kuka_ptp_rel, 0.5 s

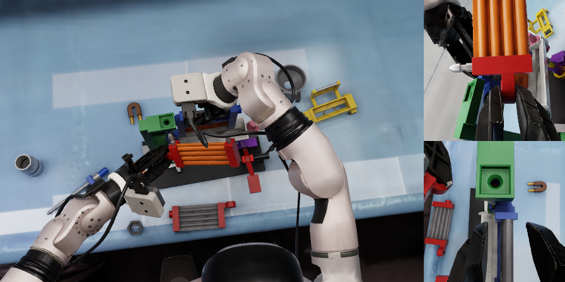R joints -107 -21 65 55 35 32 81, 347 54 237, -5 61 -79, 100 8 1, 34. L joints -34 103 -48 -27 -31 -27 -4, 277 99 231, 60 -76 -25, -60 -21 -77, 13. Camera 86 37 952, 28 -3 -96, -10 -100 0

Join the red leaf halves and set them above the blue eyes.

R: PTP_REL {A1 -0.15, A2 -0.30, A3 1.12, A4 -0.37, A5 1.31, A6 -0.05, A7 -0.40}
R: GRIP(34.1)
L: PTP_REL {A1 -1.35, A2 0.30, A3 1.60, A4 8.52, A5 8.84, A6 -3.49, A7 11.85}
L: GRIP(0.0)
